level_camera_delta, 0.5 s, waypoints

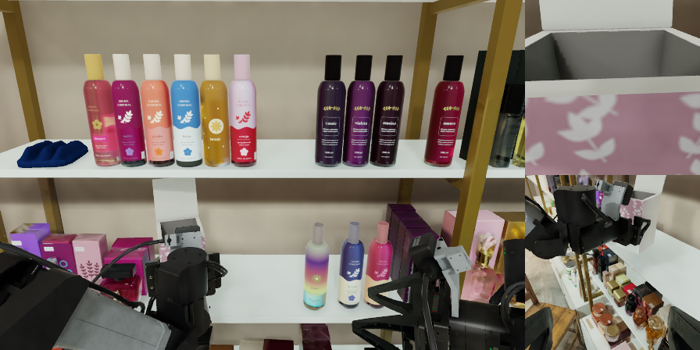R 139 301 365, -86 17 48, 49 2 87, 73. L -157 375 602, -28 3 96, 96 1 28, 83. Camera 498, 0 32 95, 100 0 0

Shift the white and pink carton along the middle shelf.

R500500500500500500501 L495521522495500499486
